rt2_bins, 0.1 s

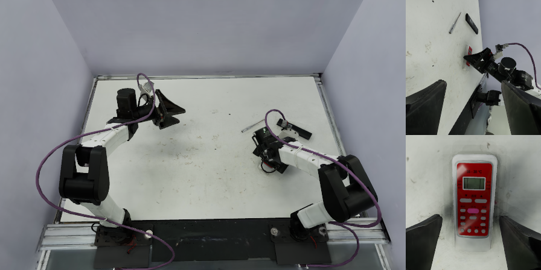R 275 -250 27, 45 -35 -82, -66 -75 -4, 77. L 384 112 196, 44 -86 -26, -11 -34 93, 79. Camera -170 19 950, 52 0 -85, -2 -100 -2

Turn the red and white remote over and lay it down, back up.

0 128 128 128 128 128 128 35 128 128 128 128 128 128 34
